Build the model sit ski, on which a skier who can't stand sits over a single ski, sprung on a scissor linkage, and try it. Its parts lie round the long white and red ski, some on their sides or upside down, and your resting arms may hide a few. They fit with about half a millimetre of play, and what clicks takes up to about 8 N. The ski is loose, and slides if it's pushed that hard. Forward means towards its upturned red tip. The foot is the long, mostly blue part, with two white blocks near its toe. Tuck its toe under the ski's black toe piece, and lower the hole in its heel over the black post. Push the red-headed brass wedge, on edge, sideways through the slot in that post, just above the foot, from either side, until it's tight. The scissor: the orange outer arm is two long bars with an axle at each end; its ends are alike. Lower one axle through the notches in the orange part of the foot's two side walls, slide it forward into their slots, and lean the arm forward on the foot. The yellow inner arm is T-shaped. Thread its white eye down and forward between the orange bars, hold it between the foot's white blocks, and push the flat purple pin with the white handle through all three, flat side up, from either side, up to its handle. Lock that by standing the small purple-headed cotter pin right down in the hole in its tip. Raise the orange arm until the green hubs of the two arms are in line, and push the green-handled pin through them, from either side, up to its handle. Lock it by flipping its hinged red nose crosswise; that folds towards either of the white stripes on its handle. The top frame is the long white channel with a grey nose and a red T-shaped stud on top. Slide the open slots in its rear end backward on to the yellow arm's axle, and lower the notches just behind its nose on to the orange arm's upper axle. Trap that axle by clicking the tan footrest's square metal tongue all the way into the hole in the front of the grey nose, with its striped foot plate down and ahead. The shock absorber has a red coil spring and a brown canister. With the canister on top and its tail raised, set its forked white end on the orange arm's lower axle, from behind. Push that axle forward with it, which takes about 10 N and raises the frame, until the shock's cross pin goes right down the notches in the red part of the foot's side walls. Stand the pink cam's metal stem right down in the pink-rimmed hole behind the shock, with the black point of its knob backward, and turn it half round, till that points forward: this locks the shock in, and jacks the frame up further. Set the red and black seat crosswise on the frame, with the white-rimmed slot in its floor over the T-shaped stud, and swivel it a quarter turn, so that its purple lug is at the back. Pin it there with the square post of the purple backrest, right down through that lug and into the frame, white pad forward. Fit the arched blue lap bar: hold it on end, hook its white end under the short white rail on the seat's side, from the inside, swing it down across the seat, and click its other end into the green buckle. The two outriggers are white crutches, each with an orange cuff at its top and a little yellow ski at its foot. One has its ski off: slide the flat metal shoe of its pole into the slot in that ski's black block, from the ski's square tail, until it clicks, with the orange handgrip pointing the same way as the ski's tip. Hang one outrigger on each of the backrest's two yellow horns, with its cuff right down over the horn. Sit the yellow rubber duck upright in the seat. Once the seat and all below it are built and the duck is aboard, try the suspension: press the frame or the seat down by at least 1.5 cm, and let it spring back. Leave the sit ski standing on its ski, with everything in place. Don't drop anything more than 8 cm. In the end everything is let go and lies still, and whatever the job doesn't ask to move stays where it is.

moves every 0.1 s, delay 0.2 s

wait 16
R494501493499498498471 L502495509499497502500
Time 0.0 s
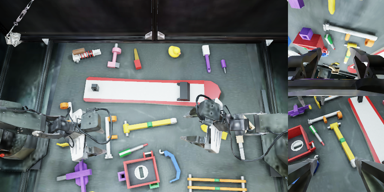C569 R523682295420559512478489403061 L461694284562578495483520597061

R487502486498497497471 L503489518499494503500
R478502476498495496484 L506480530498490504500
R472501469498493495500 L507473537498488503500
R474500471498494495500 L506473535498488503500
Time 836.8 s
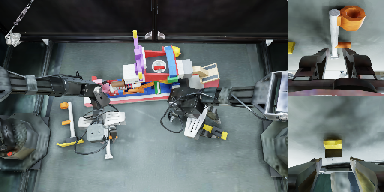C569 R556709297566570472458503409045 L461710286509581442599498511027

R495506501 L499506492
R496506500 L499505492
R496505500 L498504493
R497502500 L498503493
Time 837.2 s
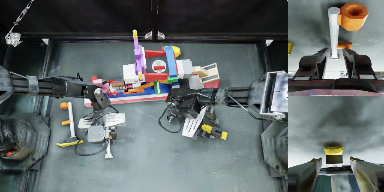C569 R555711298566570472458503409045 L461711285509581441599497511027

R498501500 L498503494
L498503494
L499503493
L499503493
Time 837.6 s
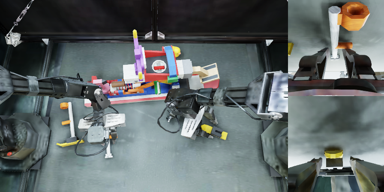C569 R554711298566570472459503409045 L461711285509581441599498511027

L499502493
L499503494
L499503494
L499502494
L499502494
L499502494
L499502493
L499502493
L499503493
L499503491
L499503491
L499502492
R500500500500500500460 L499502493498501501473
R500500500500500500460 L499502493498501501473
R500500500500500500470 L499502493498501501486
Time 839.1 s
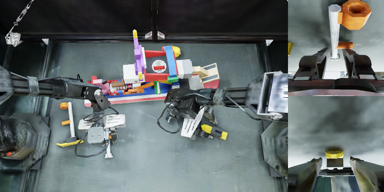C569 R554711298566570472459503409031 L461711285509581441599497511014

R500500500500500500475 L498502493499502501489
R501500500500500500475 L499502493499501501489
R500500500500500500475 L498502493499501501489
L499502493
L499502493
L499502493
L499502494
L499502493
L499502493
L499502493
L499502494
L499502494
L498502494
L499502495
L499502495
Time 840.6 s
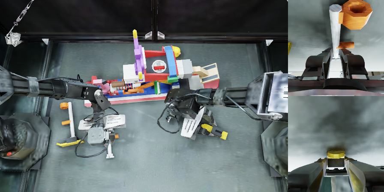C569 R554711298566570472458503409026 L461711284509580441599497511011

L499501495
L498502494
L498502494
L498502495
L498502496
L498502496
L498502496
L499501496
L499501496
R502495498 L499501496
R504490496 L499501496
R508482492 L498502496
R512475489 L498502496
R518469486501496501490 L499502496
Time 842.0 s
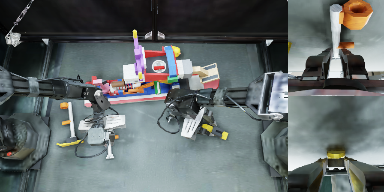C569 R555709297566569472458503409026 L461711284509580441599497511011

R522465486502493501490 L498502496
R521469488502493501490 L498502496
R517478494503488500490 L498502496
R515484499505483500490 L498502496
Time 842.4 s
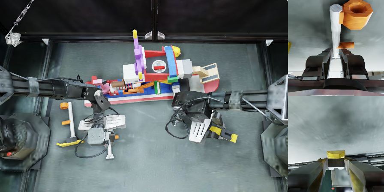C569 R560699292567571477464504407026 L461711284509580441599497511011

R510489502507479501490 L498502496
R506491505507477501490 L498502497
R502493507507477501490 L500495497
R499495509507477501490 L500489497
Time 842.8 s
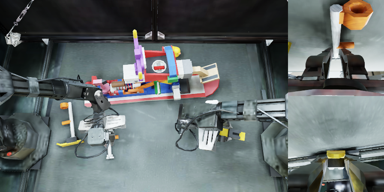C569 R563695292569572497485511402026 L461711284509580441599497511011

R497495509507478501490 L501476499
R495495510506478501490 L503465501500501499490
R493495509506477501490 L504462504505508499490
R492494510507477501490 L503464504509514499490
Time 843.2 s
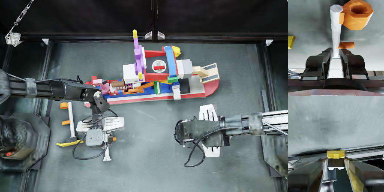C569 R561693295566572522512519402026 L459706282505580440600501509011

R491493510508477500490 L503473505512518499490
R491493509508477499490 L502481506513519500490
R490493509507477499490 L504486509514518500490
R489492509508477498490 L506487510514518500490
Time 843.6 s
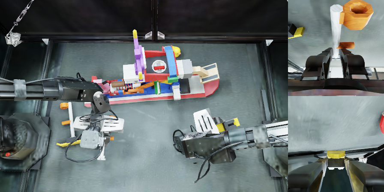C569 R558692298557569545537527411026 L457699282491586449599504489011

R488492510508478498490 L508488511515517499490
R488492509509478497490 L509489512515517500490
R487491509508478497490 L510488514516516500490
R487491508509478496490 L511488514516516500490
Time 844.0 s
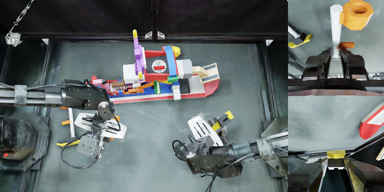C569 R553689301544563564559533427026 L457697285480592468594509467011

R487491507509479496490 L512488514516514500490
R489493506508481496490 L512489513514512500490
R491494505507485496490 L512490511512510499490
R492494505506487497490 L512490510510508499490
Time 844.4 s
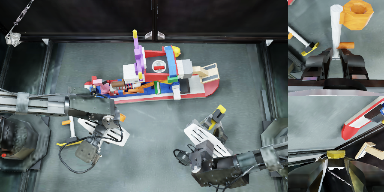C569 R548687303529554579577536447026 L459694288473596489586519452011

R493495505505489497490 L511490509509506499490
R493495503505489497490 L512490509509506498490
R493495503505490496490 L512489509509506498490
R495496503504492497490 L511490507507504498490
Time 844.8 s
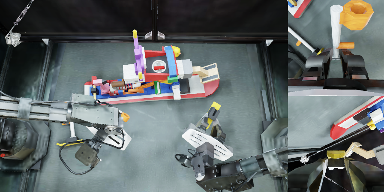C569 R545685304520549585584537460026 L460693291472596503580525446011

R498498502502495498490 L510492505504502498490
R501500502501497498490 L508494504502500498490
R501500502 L508495503
R501499502 L508494503
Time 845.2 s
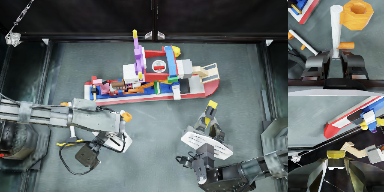C569 R543684304515546587587536466026 L461692292471595509578529444011

R502499502 L508494503501499497490
L507494503501499497490
L507494502500499497490
R501499502 L507494502500499497490
R502499501 L507495502
L507494503501499497490
L507495502501499497490
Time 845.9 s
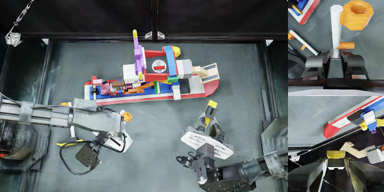C569 R543684304515546588587535466026 L462692292471595509578529444011

L507494503
L507494502
L507494502
L507494502
L507494502
L506495502
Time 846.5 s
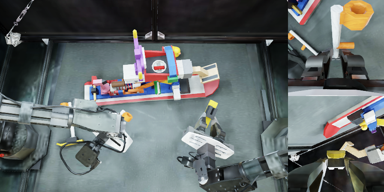C569 R544684304515546588588535467026 L462692292472595510578529444011

L504496501
L502497501
L501498501
hold
